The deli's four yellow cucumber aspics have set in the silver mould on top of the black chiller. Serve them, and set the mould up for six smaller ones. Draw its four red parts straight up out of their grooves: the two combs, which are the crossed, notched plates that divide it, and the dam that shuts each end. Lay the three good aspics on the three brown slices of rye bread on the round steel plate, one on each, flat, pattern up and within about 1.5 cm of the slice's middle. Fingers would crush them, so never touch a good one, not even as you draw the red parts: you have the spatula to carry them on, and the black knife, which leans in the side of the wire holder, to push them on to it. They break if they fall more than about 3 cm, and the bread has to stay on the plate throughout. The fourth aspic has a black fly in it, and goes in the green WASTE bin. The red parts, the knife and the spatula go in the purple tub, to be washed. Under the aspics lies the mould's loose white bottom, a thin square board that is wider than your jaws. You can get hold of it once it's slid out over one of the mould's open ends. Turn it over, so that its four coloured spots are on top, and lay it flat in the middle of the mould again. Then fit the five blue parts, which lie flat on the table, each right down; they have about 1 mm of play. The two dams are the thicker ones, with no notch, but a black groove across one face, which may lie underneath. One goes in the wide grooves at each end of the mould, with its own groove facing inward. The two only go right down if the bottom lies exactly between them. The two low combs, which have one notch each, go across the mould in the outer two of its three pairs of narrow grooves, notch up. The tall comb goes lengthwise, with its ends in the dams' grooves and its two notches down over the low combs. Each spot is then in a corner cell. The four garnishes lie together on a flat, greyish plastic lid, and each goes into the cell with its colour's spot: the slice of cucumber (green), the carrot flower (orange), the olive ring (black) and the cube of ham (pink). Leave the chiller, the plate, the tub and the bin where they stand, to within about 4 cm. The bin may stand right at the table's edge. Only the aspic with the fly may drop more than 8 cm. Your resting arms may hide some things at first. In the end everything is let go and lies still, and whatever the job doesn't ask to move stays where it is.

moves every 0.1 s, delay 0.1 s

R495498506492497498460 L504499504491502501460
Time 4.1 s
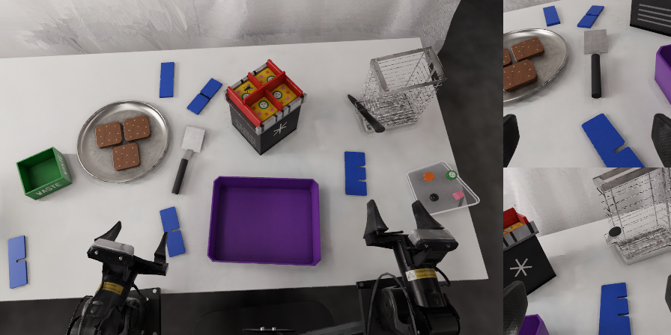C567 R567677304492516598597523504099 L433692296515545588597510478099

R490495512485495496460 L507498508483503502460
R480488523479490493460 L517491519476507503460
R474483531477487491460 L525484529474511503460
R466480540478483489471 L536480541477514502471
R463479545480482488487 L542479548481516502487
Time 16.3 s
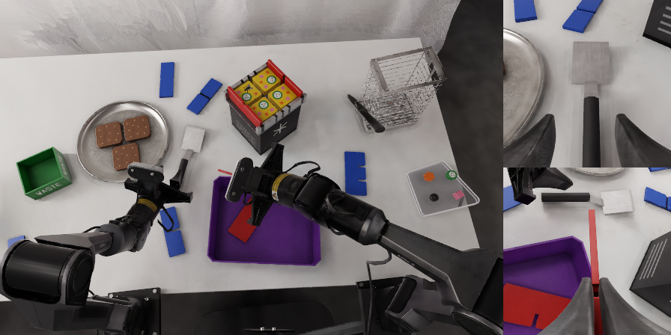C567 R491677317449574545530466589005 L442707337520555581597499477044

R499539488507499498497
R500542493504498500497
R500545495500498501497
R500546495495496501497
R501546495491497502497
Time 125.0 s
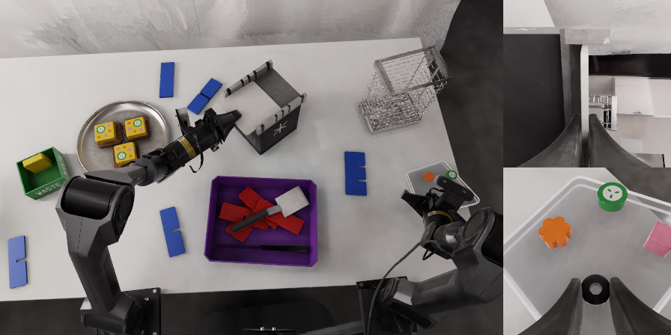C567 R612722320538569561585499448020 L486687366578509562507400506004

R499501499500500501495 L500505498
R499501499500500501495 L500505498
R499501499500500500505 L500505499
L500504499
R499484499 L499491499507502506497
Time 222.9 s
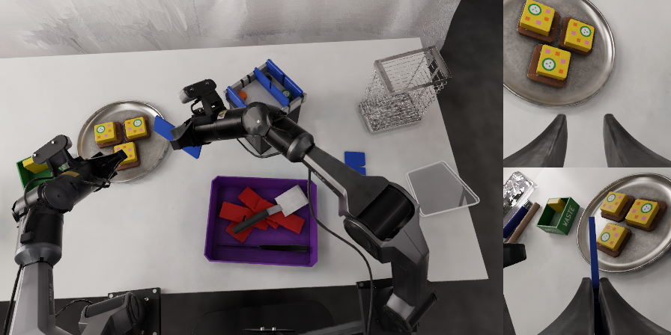C567 R455668344419555521552549570005 L415675330503577564588467535027

R567490546520514485497 L494475516514516530500
R568494546519514484497 L495476515513516529500
R568500545518514483497 L496482510509510520500
R568505544517514483497 L497490506505505511500
R561511540514512484497 L497495502503502505500
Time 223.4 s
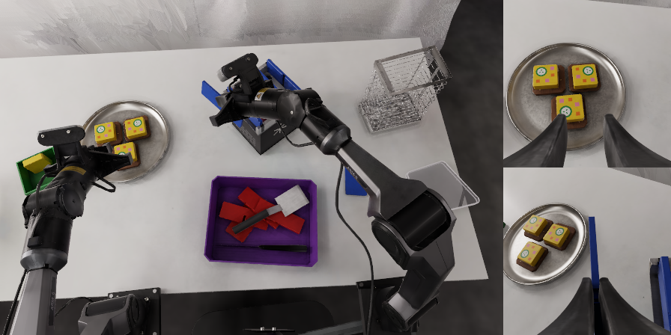C567 R480665362436560548570520569005 L414668335493567574599497513027

R555515536512510486497 L498496502503500502500
R540519526510506491497 L498496502
R529523519508504495497 L498495502
R516516511506502497497 L499496501
R509507507504501499497 L499497500
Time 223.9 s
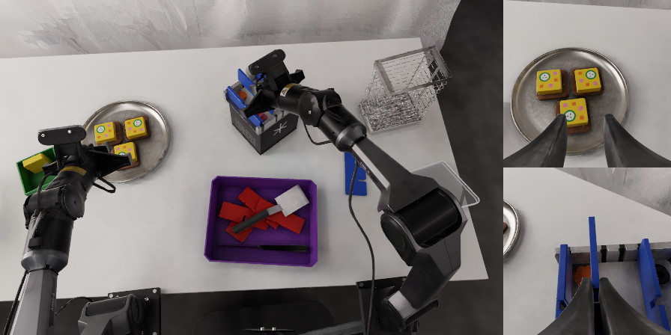C567 R496672373449561562578501563005 L414667335492565575599499512027

R505502505503501499497
R505502504
R505503503
R505503503
R504502503
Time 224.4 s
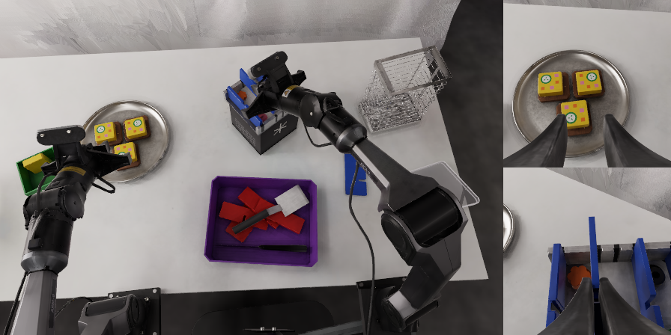C567 R497673374450559563578500562005 L413666335491565576599499512027

R503501502
R502501501
hold
hold
hold
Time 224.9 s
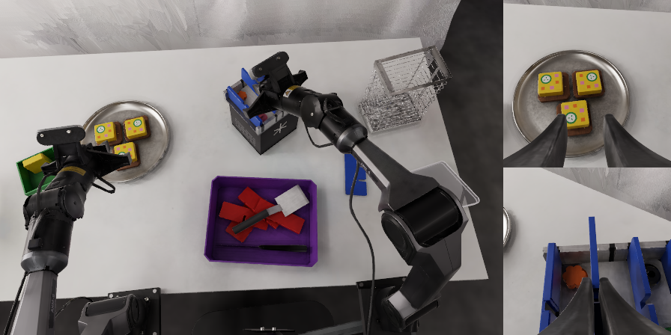C567 R498673374450559564579499562005 L413666335491565576599499512027

hold
R500505501
R500511501501499501497
R500512501
R500512500
R499509499
R500509497
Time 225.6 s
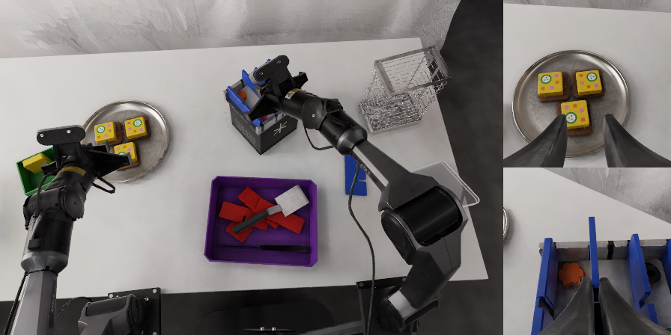C567 R498675375449557565578498563005 L413666335491565576599499512027

R500512497497500500497
R500514496496499498497
R500516496494499497497
R500518496493499497497
R499522496493499496497
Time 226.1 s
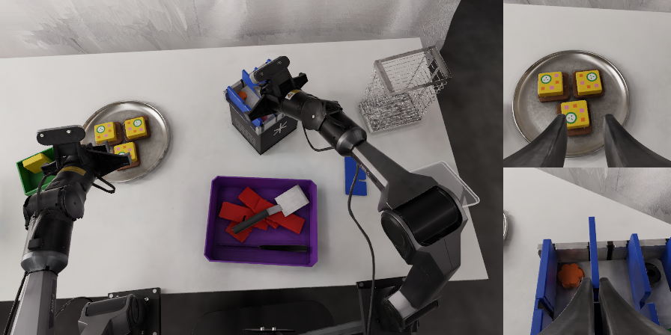C567 R498676375450557566579498562005 L413666335491565576599499512027

R499524496493498496497
R499524496493498496497
R499525496493498496497
R499525497492498496497
R500522497492498496497
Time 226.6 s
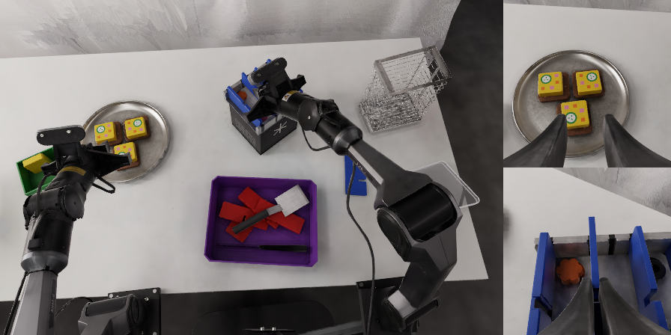C567 R498678375451559564579498562005 L413666335491565576599499512027

R500520497492499496497
R500516497493499497497
R500513497494499498497
R500512497495499498497
R500512497495499498497
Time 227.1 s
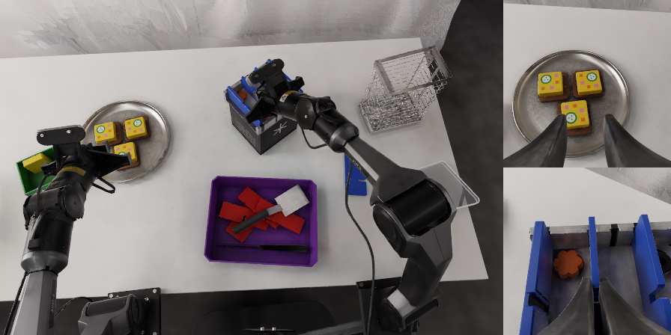C567 R498682376453563562578498562005 L413666335491565576599499512027

R500512497496499498497
R500512497496499498497
R500512497496499498497
R500511497496499499497
R500510497496499499497
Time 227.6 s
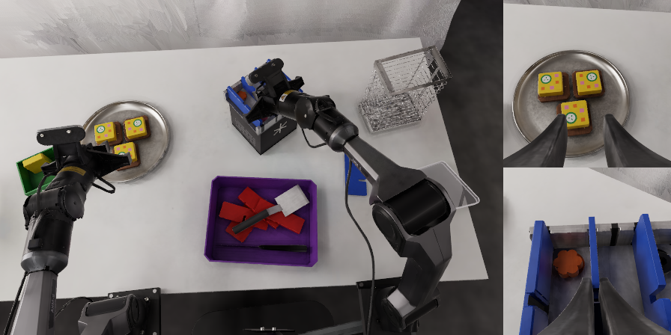C567 R497682376453564561578498562005 L413666335491565576599499512027

R500510497497499499497
R501509497
R500508497
R501508498
R500501499500500500515
R499493500502501502515
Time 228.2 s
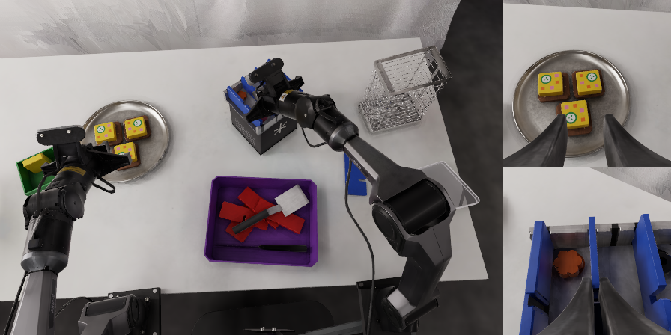C567 R497682376453564560578499563006 L413666335491565576599499512027

R502477498502501502511
R504453497504501503500
R505439493504501503500
R506425493506502504500
R516438484505505504540
